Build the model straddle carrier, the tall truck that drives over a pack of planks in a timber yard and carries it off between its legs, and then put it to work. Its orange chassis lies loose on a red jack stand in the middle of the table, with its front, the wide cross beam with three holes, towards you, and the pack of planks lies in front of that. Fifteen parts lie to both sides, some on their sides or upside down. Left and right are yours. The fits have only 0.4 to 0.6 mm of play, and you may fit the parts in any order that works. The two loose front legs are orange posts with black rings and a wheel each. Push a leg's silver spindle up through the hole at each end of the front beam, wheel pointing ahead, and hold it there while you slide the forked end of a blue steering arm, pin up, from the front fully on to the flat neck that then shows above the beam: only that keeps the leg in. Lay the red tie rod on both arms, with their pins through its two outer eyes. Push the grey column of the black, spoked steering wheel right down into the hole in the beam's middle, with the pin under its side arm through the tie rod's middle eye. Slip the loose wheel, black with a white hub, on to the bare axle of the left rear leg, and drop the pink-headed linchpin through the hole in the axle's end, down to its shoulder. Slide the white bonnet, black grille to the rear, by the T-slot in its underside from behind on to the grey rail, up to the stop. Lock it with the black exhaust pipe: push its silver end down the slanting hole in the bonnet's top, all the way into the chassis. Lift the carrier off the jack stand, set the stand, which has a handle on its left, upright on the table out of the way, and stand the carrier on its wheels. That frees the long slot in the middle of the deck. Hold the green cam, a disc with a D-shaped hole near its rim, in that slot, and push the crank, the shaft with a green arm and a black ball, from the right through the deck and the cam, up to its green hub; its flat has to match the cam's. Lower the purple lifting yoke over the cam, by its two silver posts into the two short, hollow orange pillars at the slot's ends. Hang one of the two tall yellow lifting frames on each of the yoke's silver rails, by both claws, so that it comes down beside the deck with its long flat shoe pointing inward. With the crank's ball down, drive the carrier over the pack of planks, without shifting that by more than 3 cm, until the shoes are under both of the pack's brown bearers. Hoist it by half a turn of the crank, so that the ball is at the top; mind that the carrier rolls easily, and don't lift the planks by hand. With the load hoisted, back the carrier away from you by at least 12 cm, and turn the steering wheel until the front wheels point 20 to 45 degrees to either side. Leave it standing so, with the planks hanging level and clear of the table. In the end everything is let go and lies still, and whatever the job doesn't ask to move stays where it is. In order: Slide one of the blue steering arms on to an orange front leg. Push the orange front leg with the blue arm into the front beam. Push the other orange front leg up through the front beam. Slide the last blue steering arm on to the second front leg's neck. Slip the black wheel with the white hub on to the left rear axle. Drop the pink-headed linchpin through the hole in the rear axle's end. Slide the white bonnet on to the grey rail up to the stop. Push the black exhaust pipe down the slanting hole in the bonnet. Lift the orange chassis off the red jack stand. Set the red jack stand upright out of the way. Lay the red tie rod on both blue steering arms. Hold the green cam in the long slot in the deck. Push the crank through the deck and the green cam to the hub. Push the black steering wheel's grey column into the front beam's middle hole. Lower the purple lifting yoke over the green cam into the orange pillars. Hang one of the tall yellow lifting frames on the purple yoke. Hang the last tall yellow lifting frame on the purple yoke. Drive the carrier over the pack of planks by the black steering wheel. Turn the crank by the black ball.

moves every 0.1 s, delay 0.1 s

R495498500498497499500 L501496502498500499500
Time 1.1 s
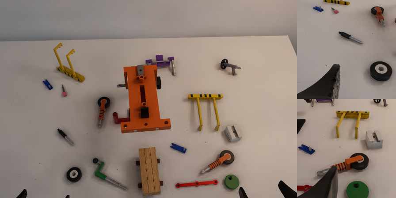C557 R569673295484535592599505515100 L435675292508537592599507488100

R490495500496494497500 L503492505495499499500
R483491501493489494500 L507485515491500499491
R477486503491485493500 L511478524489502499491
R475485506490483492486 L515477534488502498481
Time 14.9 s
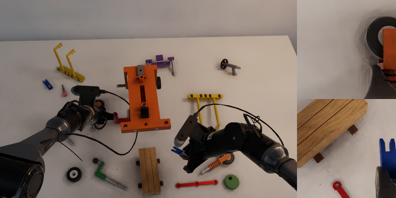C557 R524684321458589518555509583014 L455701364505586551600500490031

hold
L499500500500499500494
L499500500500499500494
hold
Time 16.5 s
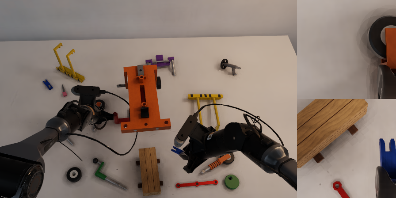C557 R524684321458589518555509583014 L455701364505586551599500490015

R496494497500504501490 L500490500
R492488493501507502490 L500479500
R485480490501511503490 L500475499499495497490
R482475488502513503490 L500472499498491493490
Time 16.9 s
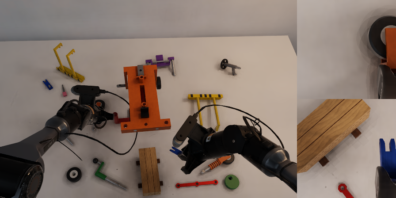C557 R522682319457588520559510580014 L455700363505586550599500490015

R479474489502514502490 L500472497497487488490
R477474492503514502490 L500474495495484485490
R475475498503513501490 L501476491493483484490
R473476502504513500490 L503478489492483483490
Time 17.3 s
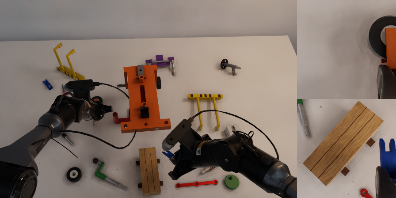C557 R515675315460588527569509572014 L455693363509588547599488504015

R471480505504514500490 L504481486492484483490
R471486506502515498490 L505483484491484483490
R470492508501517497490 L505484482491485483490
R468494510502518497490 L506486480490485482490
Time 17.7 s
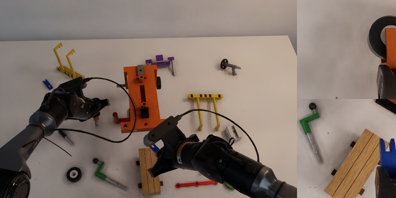C557 R505668315464586537579506562014 L456689359516590541593472523015

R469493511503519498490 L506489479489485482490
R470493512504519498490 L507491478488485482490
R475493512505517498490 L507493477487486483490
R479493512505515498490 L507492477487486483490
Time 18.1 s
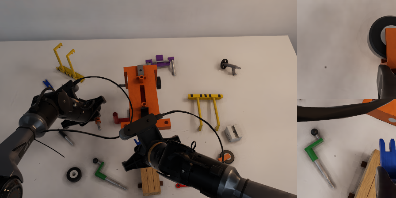C557 R494665318474585546589502546014 L458686353527590535581459542015

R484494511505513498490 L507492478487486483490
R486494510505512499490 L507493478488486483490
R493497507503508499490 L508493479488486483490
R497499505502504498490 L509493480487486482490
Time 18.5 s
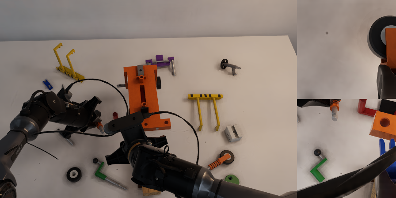C557 R488663320481582554594500534014 L459685348538588529564452560015

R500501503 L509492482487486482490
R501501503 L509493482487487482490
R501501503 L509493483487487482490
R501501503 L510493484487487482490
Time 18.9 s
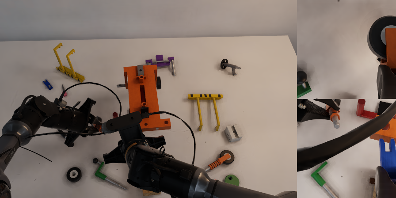C557 R487662321482582555595499532014 L461685343549583526544451575015

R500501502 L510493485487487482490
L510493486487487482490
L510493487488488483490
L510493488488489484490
